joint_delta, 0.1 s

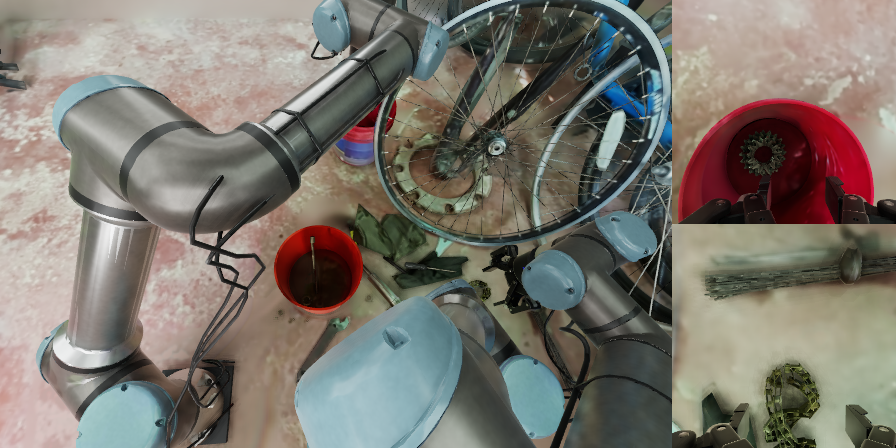R joints 26 -123 152 -111 -87 -155, 211 -402 63, -1 15 -99, -100 -2 0, 79. L joints 48 -46 48 -99 -82 55, 721 -105 215, 18 2 -98, 98 -11 18, 48. Camera 63 11 743, 44 -6 -89, -6 -100 3

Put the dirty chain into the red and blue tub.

R517533519450497477498 L500500500500500500499
